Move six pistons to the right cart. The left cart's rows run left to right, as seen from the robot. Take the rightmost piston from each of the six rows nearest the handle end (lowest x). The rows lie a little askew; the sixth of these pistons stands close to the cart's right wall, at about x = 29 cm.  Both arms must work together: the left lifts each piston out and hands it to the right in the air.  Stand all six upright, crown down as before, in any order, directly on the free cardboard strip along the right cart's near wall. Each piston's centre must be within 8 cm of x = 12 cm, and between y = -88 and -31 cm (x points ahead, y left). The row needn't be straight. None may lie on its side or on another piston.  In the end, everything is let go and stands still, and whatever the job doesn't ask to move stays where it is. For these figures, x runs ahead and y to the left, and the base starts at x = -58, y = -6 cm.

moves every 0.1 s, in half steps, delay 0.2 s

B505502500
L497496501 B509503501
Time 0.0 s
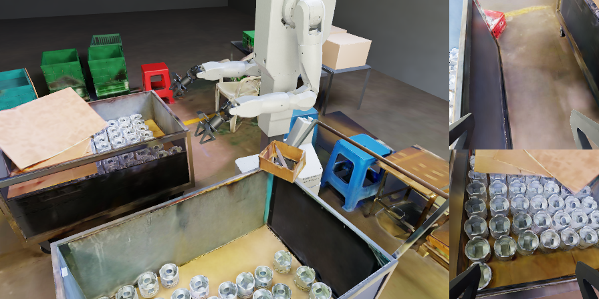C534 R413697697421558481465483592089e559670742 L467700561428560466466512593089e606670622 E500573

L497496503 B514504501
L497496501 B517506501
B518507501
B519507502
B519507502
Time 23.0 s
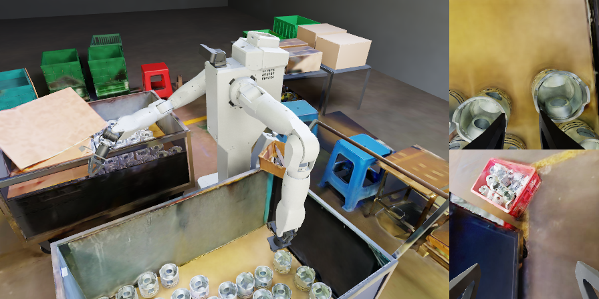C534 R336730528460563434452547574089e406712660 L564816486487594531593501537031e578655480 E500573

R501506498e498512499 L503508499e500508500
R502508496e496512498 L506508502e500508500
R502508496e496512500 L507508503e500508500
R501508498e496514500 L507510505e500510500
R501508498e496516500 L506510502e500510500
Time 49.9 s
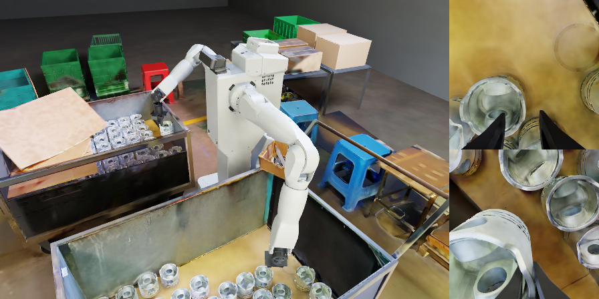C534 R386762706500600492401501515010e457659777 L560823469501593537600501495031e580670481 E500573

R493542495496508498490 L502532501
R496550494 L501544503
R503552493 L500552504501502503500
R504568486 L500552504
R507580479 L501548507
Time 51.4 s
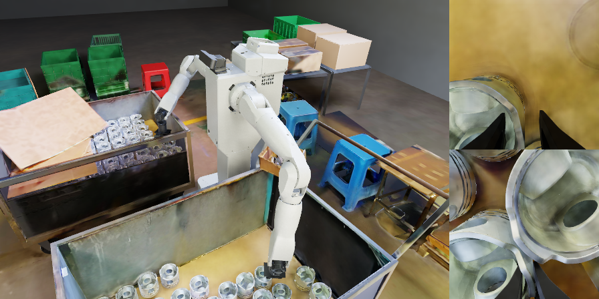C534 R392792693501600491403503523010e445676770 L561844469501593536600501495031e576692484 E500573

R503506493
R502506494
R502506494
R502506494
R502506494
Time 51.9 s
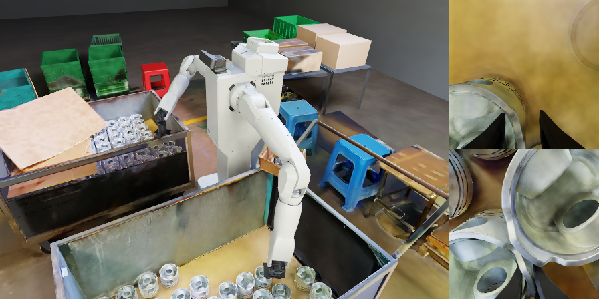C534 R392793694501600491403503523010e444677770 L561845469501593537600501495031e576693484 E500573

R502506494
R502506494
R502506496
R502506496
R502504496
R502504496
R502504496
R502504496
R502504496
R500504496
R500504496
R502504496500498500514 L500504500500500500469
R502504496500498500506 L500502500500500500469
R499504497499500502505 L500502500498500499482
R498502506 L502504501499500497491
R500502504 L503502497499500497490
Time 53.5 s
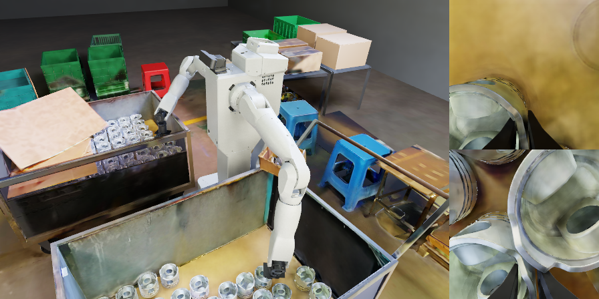C534 R392793692502599490403504522017e444677770 L560845469500593537600502495011e576693484 E500573

R498502504 L503502499500502500490
R498502504
R500502504
R500502504
R500502504
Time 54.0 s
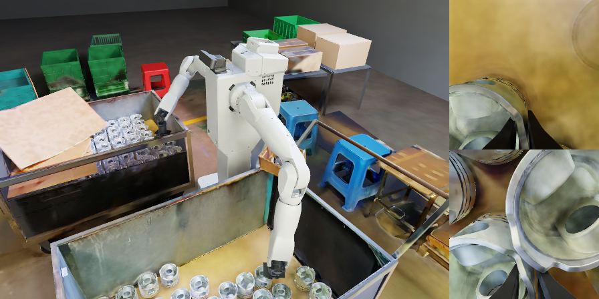C534 R392793692501600490403503522016e444677770 L560845469500593537600502494011e576692484 E500573

R500502504
R500504504
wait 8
R500494500 L502492501
R500486500 L504480502
R498470499 L509458499
R497458501 L507440499
R496442500498500499500 L506412496
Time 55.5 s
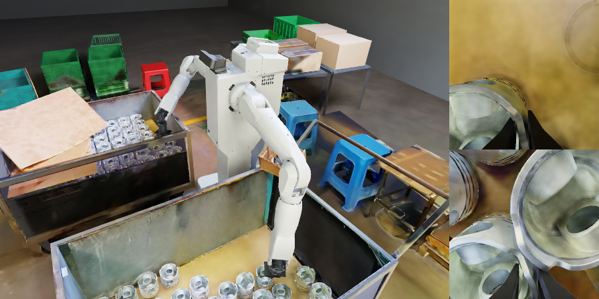C534 R392792692501599490402503522016e445676770 L563844470503593537600500493011e577689484 E500573

R493434501 L506392496
R482420497495496502500 L471378492496494505490
R473410493490492504500 L437374484494492504490
R452410484477486508500 L386396477490490509490
R440416479470482509500 L346420473487490514490
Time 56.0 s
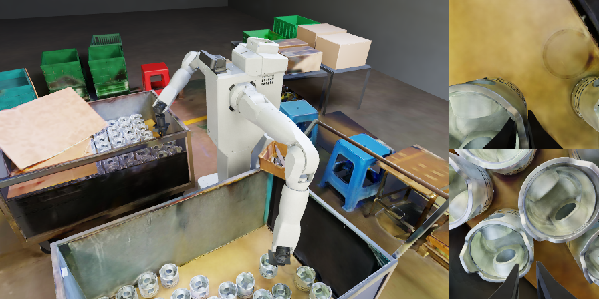C534 R391776690502599486402505520016e448670773 L565823473505593536600498494011e581669481 E500573

R429436474467480510500 L333442474489490515490
R424452469466478509500 L336450486494490513490
R423464461464476508500 L342450487493490512490
R423466447464476508500 L344448479492490514490
R422466434467476510500 L339440479493488517490
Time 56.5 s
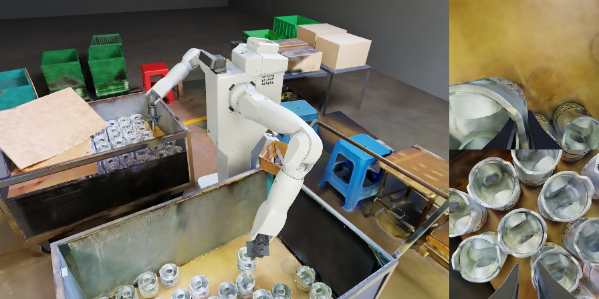C534 R377759683501591460400502501016e449667773 L535806469498596528600502502011e581658481 E500573

R422466427470476509500 L339436481494488519490
R426466418477478508500 L344426483496488520490
R431466412482480507500 L347420482497488518490
R438462406490484509500 L352410480498486521490
R443460404495486507500 L352402480499486523490
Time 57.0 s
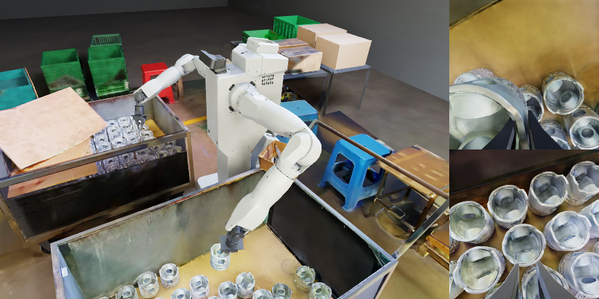C534 R359750668506579439402493481016e437675766 L503793465488597522599510511011e579661480 E500573

R450458403499488506500 L358392480501486524490
R452456399503490508500 L363388480501486524490
R457456397508492506500 L366380482502486525490
R461456394508494506500 L369374485502488525490
R464454391508496506500 L369372490502488527491
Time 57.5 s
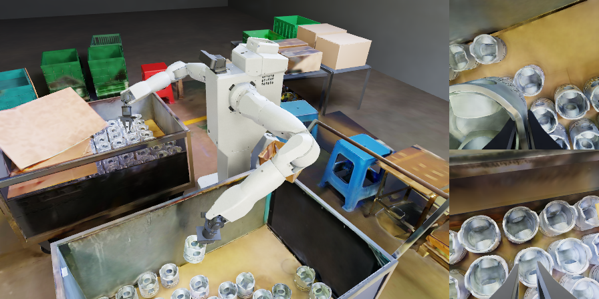C534 R347741647508579440405488471016e422684752 L475772462474594520595522523011e576662479 E500573

R468454393510496507500 L371368492502486527491
R470454393511498505500 L372366499502486527491
R473452390511498505500 L372366504502488527491
R477456390512498503500 L370368514502490527491
R477456390514498504500 L369368522501490524491
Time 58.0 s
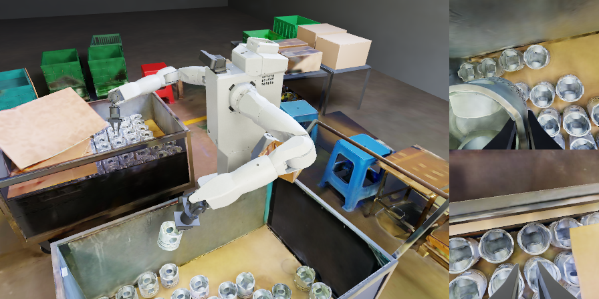C534 R338731623506585448406487468016e407686733 L450747460459589518588533535011e572666478 E500573

R478456388511500505500 L364376537499492523491
R479456387509500504500 L367386547497494523491
R490472428 L404416537497498518491e443566495
R490474428506500502500 L415438546496500514491e437572499
R492486462 L437460534494498508491e449560502
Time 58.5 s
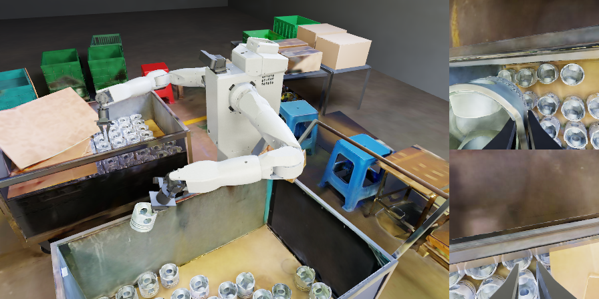C534 R333721599504590456407488467016e395683711 L425725466449585514581542541011e560677475 E500573

R483480443506504502500 L421468551493498506491e427566503
R496484453 L427464554497502507491
R492476427504502502500 L416458568493504510491
R498486449 L431454549491502511491
R489482434504502500500 L424462556488502508491
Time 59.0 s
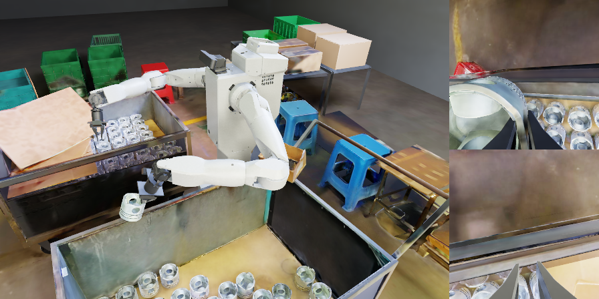C534 R330717587503591460406489468016e391680697 L412724478451587511582541540010e546690476 E500573

R497484451 L437466549492502508491
R490478432502504501500 L426476566489504506491
R502486451 L440472555491504505491
R494482432e494474432 L429480563488504503491
R502490451e496478453 L437472549491504507491
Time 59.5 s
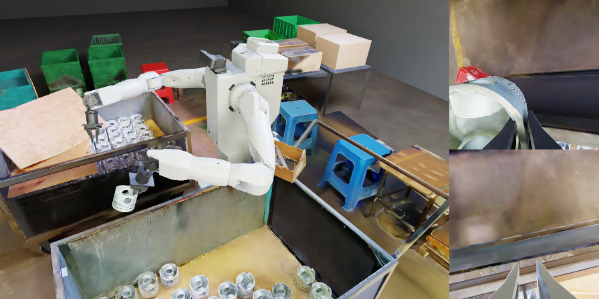C534 R329714574503592462406490469016e388677684 L401726491455589505584540536010e531698478 E500573

R492480433502504501500 L429482559488504503491
R502482449 L445478548491504505491
R498482429 L426488566486504503491
R510490406500502500500 L409500589484508497491
R511496387501506498500 L391510608479508493491e354518557
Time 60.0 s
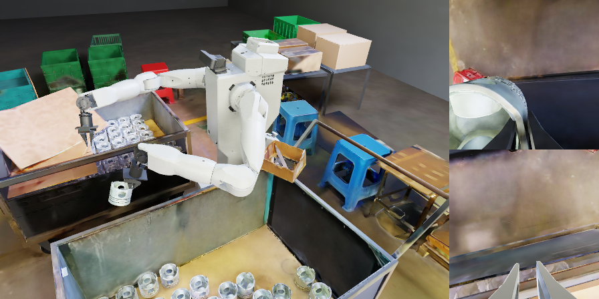C534 R328710561503593462405491471016e388673670 L391731505462593499588536530010e514703482 E500573

R534508391 L376506625481512494491e339510570
R542516403498500499500 L367504628481512494491e332498582
R540528437 L363490602482508497491e341482582
R531538468 L359476585484506497491e347468582
R521536492e501512503 L375458557488504502491e378462567
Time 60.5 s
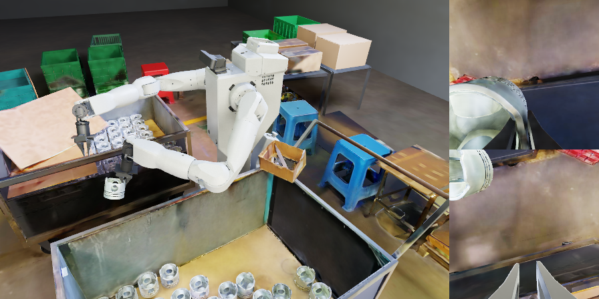C534 R334711538503592462405491472016e391672650 L375742524474596490594528520010e490705493 E500573

R515526496e499506506 L393444537492504508491e407458549
R506508501 L429440519495504511491
R497496501 L463448504498502510491
R494496504 L481464488499498508491
R495498502 L484474491499500508491
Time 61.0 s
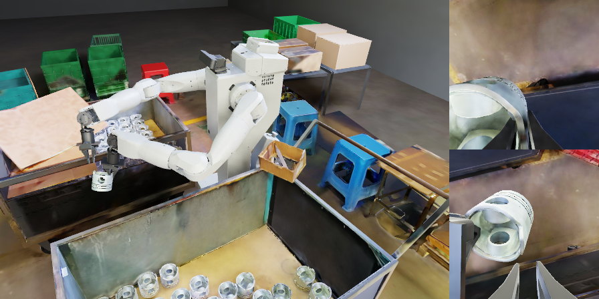C534 R338717536504593462404493472016e391675649 L358740535477596486596525515010e470701504 E500573

R496498500 L483472495498500510491
R496498500 L481470498498500510491
L483472499499500508491
L487478501
L493490501
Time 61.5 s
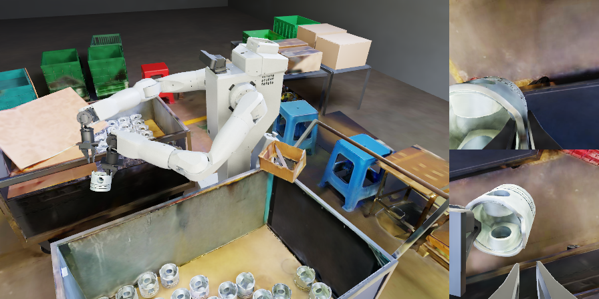C534 R338717536503592462404492473016e391675650 L357739533476596485595527516010e471700503 E500573

hold
L501506503
L500506500
L500506500
L500506500
L501506498
L501504498
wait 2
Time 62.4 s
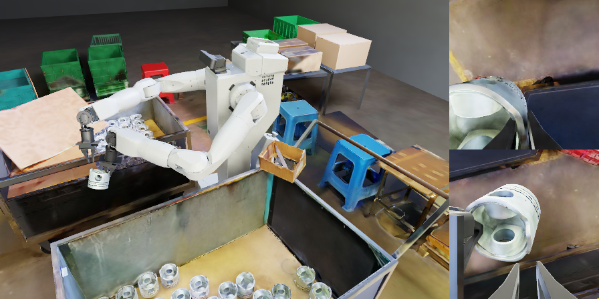C534 R338717536503592462404492473016e391674650 L356736533474595485594529516010e470699503 E500573

hold
R500502500501502498519
R500504500501502498519
R502504501500500500512
hold
hold
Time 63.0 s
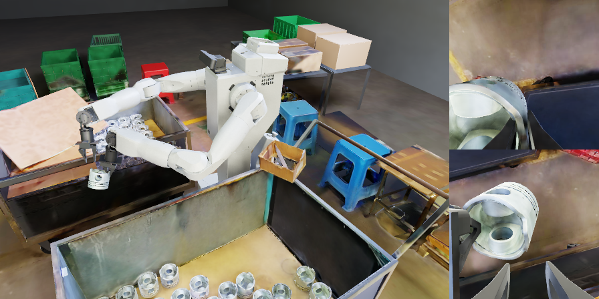C534 R337717536503593462404492474034e391674650 L356736534474595485594529516010e470699503 E500573

hold
R504510491501500498500
R505516483502498496500
R505528478
R513538471
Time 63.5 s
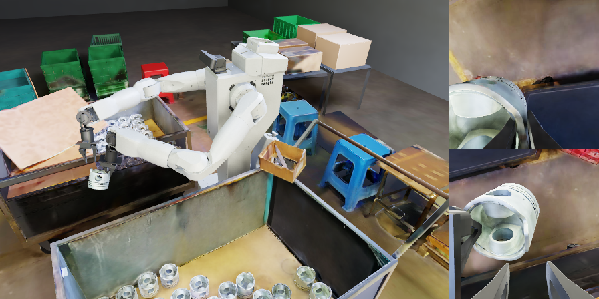C534 R337717536503593462404493474034e392675649 L356736534474595485594529516010e470699503 E500573

R510548472
R504554476
R501546483
R500538485
R502524490
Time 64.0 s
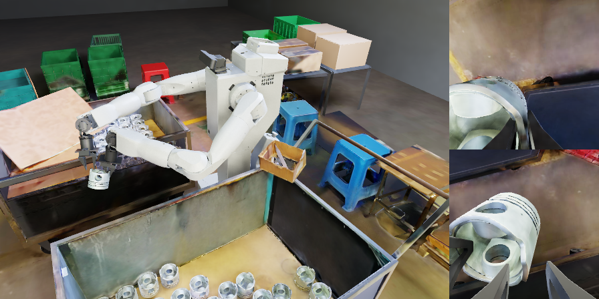C534 R337724531505593462404494473034e394678642 L356736534474595485594529516010e470699503 E500573

R502512496
R503506499
R500506500
R501504498
R500504500
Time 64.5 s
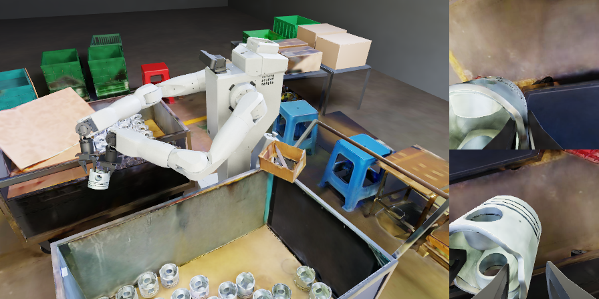C534 R337728529505593463404494474034e395679640 L356736534474595485594529516010e470699503 E500573

R500504500
R500504500
R500504500
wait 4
R500502500501500498465
R500504500501500498465
R500504500500500500479
R499502502500500500487
R499502502500500500487
R500502500500500500487
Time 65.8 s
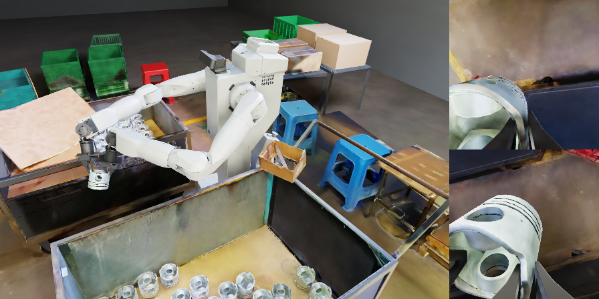C534 R338728529505593463404494473013e396679639 L356736533474595485594529517010e470699503 E500573

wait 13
L500504500500500500522
L500504500500500500522
R504502502501500498489 L501506498501498498518
R504490495499500497492 L504520495
R502490494498500499492 L506518496
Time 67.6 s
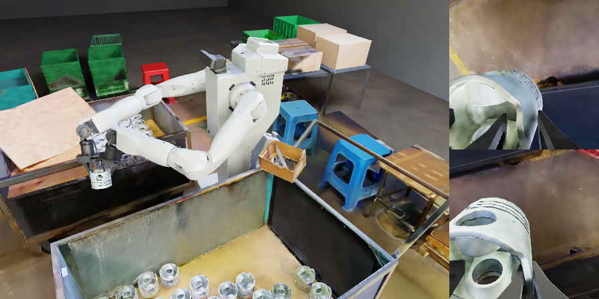C534 R337731530504593465404494473008e396680639 L355734535471595485594531513030e470699503 E500573

R505490493498500499492 L508518497
R503490493 L507514499
R502492494 L512502503501500503500
R502496496 L517490505499500508500
L528466510499502513500
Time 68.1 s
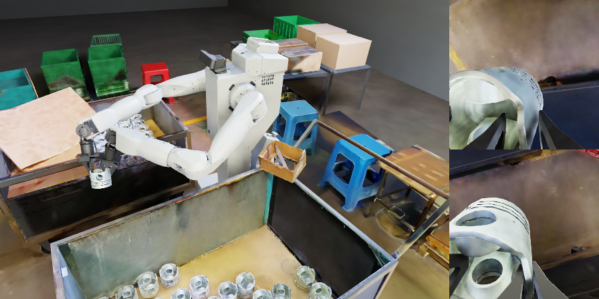C534 R337730530504593464404494474008e395680640 L355734534472595484594531515030e470698503 E500573

R497504501 L535446515499502513500
R497504503 L549424502500504511500e539466454
R497506503 L561412489501504507500e547454446
R481502503 L584434447507504505500
R468500504 L592466411509504508500
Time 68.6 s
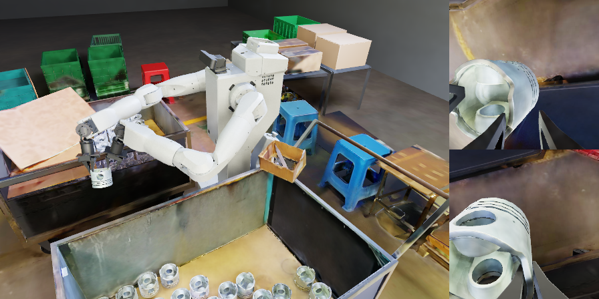C534 R338729529506593464404495473008e395679639 L363723535463591484591539513031e478696496 E500573

R463486530497502501492 L607508391510504507500e649508427
R469472552 L623538381512504503500e668512433
R487462590494498498492 L621536384514504504500e670508442
R482474577 L597522411510502502500e634502457
R486472603495504502492e467494627 L599524407510502502500e636496463
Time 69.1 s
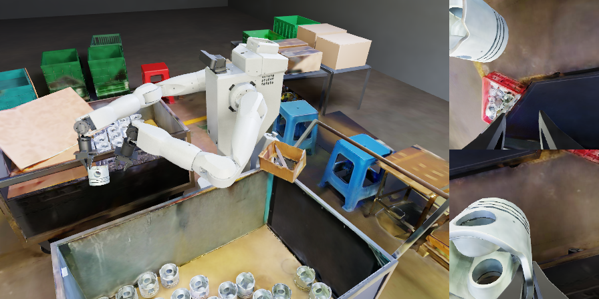C534 R334726533505593462404494472008e394678643 L380716519457590491589544514031e500693483 E500573

R495482572 L574522434506502501500e600494475
R512474594494500499492e480496622 L577528433507500499500e600490480
R507480570 L555526458506502496500
R516472594e491496616 L567530450508500497500
R507480570 L549520462
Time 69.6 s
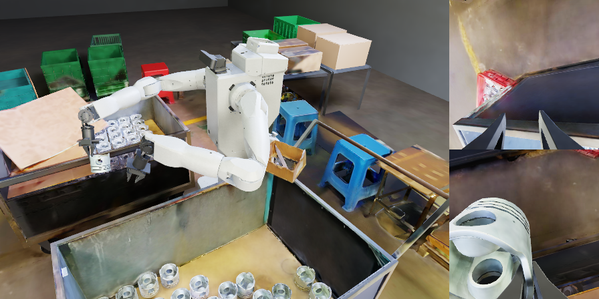C534 R332721551503591460404491474008e389677664 L398718501454589498587546516031e525691476 E500573

R513476597496504500492e499494613 L570524448506498496500
R505482570496504500492 L554522460505498493500
R522476595494502499492e507494610 L570528454508498492500
R514484569 L548520469506500496500
R517480597e514492604 L576528454508496492500
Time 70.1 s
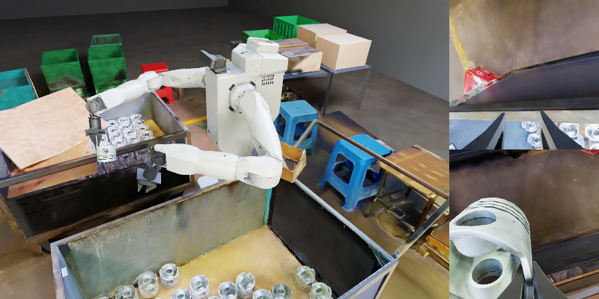C534 R336716567503590457404490474008e388676685 L411723490456590502588543520031e542686474 E500573

R521476624496504500492 L596540443509492489500
R521478594e522490601 L576534459507492490500
R520480615e531490616 L587538455506490487500
R524484632497504501492 L597548466511490485500
R529488650e558490643 L626564465512486481500
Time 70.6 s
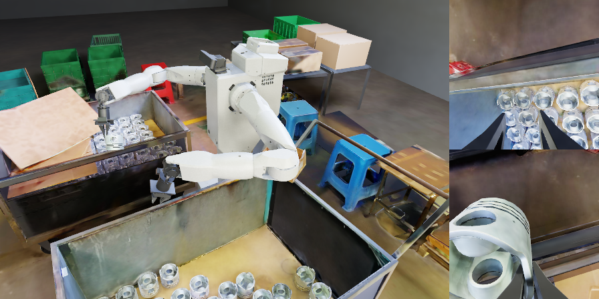C534 R341712587503589454404490475008e392674706 L428728479461592505589537527031e558676475 E500573

R534492665496504498492e572490653 L636572458511482479500
R533506677498508499492e584490654 L629572468512482483500
R535516687501508498492e595490654 L625572478511482485500
R537534692505510498492e604492649 L624578484510484487500
R537550699508512497492e611494641 L624578490511484490500
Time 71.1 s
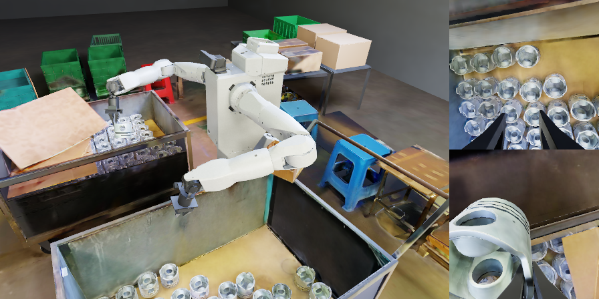C534 R346710613501588453403489478008e403672731 L455742471471595510588523542031e574663478 E500573

R538568701515516496492e613496631 L622578489510484491500e535438519
R541582703520518493492e614498619 L621580493510484491500e525444517
R547588701525520493492e613498607 L624590495511484494500e520452515
R550588693529520493492e609496595 L642606500515482491500
R555578687532520492492e604494582 L638604498513482490500
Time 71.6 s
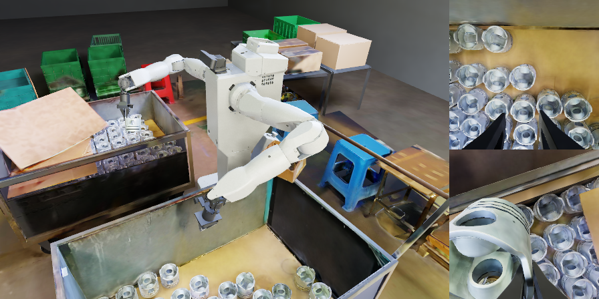C534 R352718646498592460402491485008e420670753 L480759468473595514582515555031e584651483 E500573

R556568674532520492492e600494571 L610590497511484496500
R557556657529518493492 L592588498509486499500
R554552643527516494492 L596596500510486498500
R556560633525514493492 L597608507511488496500
R558564629525514493492 L587612509510488498500
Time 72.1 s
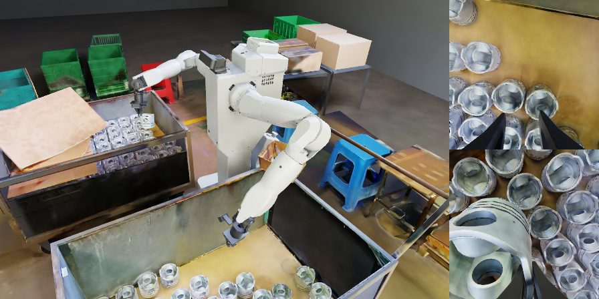C534 R362733685497599483400497497008e441668769 L509783466475595518574507567031e586648485 E500573

R558580619524514495492 L572616509509490499500
R556590609522514494492 L564620512509492499500
R546594576516508494492 L543610512506494501500
R536588553509506493492 L524598515506496501500
R522568525505502498492 L510574513
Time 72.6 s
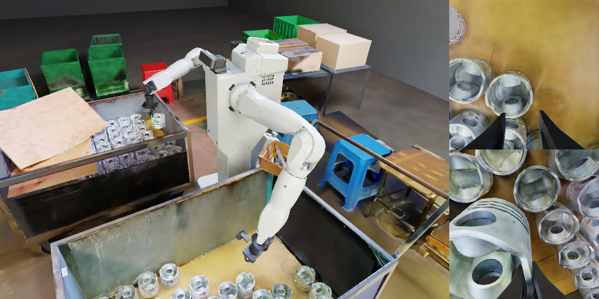C534 R374749712499600502400499507008e455666776 L530809465474594521567502574031e583659482 E500573

R515550511e493494497 L501554509
R511528505e493494497 L499530508
R511522505 L499512506
R516524509502500494492 L501504507
R517516507502502494492 L502504505
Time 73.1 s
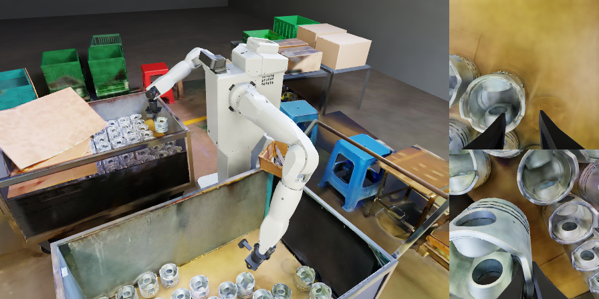C534 R376759716498600504400498509008e456666777 L531822466473594522566501575031e580671481 E500573

R508508506 L502504505
R507506505 L499504506
R507506505 L500504504
R507506505 L500502504
R505506504
R503504503
R503504503
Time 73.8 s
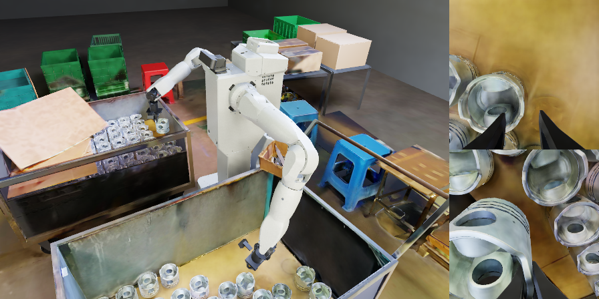C534 R377761716500600505400500509008e456666776 L532822467473594522566501575031e580671481 E500573

R501504503
R501504503
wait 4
R502514501501496498492 L498510499500498500500
R502524501502492496492 L497516501500496500500
R505538498502492496492 L495530502500494500500
R502546496501494498492 L493542506500492500500
R499552493 L492556508500492500500
R501556494 L493562510501492498500
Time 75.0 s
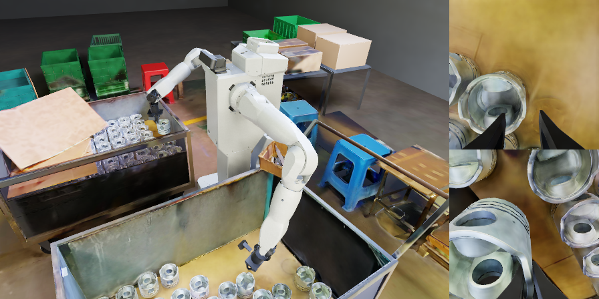C534 R378766718502600507400501506008e455666776 L531825466472594521564501577031e579673481 E500573

R500572489 L495558507
R502586486 L497550507
R505582478 L498542504
R507570473 L498538504
R505550474 L498538504
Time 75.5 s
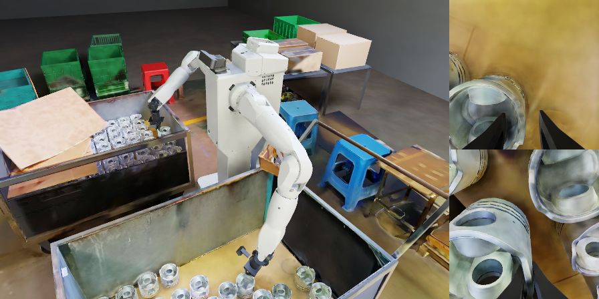C534 R378781717501600507400501505008e449670773 L530836467472594520560501580031e576684481 E500573

R501538487 L498538504
R500528496 L498532506
R498524499 L498526506
R499516497 L497516503
R501510494 L499508502
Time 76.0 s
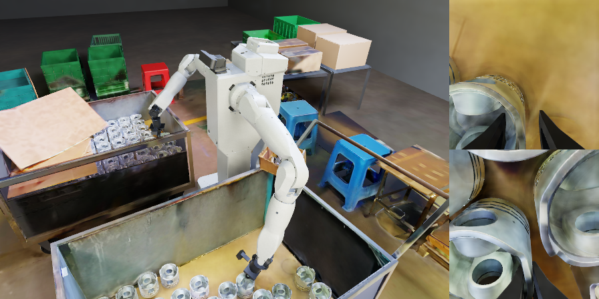C534 R379791714502600507400502504008e444674770 L530843467472594520560501580031e574690482 E500573

R502506494 L499504502
R502504496
R500504496 L499504502
R500504496
R502504496 L499504502
R501504498
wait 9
R501502498501500498514 L501502498500498500469
R501502498501500498508 L501502498500498500469
